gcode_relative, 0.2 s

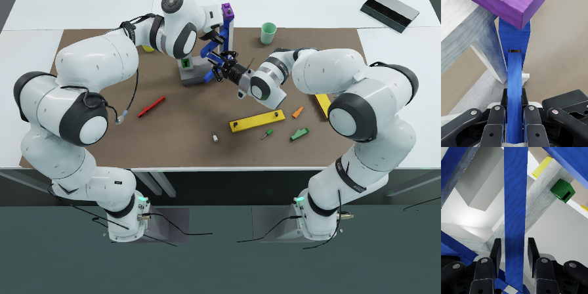R 542 31 205, 66 75 -1, -59 51 -62, 32. L 579 10 261, 44 -36 -82, -64 -77 -1, 17. Camera -226 3 1034, 40 0 -92, -1 -100 0

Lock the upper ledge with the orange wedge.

T1 G91 G1 X-17.9 Y-20.7 Z-0.8 A0.0 B0.0 C0.0 S32.2
T2 G91 G1 X0.0 Y0.0 Z0.0 A0.0 B0.0 C0.0 S0.3
